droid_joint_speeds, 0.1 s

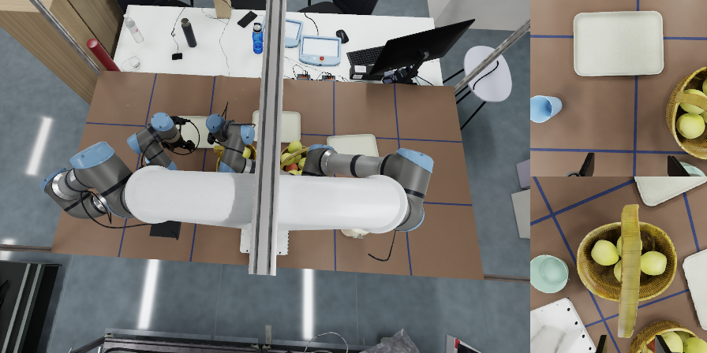R joints 21 -7 78 -133 103 2, 329 142 296, -6 -25 -97, 93 -36 4, 60. L joints -52 -88 -141 -75 -123 -49, 340 434 289, 0 1 -100, -1 -100 -1, 87. Camera -171 -12 1587, 29 2 -96, 5 -100 0

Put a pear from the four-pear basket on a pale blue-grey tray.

[-0.01, -0.04, 0.01, 0.03, 0.00, 0.01, 0.31, 0.00, 0.00, 0.00, 0.00, 0.00, 0.00, 0.00]
